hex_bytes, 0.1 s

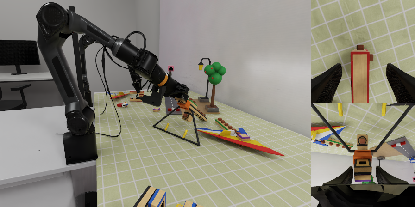R 97 166 661, 58 59 57, -71 1 71, 48. L -108 240 1140, 25 97 0, -2 0 -100, 72. Camera 319, 0 28 96, 100 -1 0

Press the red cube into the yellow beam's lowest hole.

8147FF80A7FA81680385280080080080080080043A
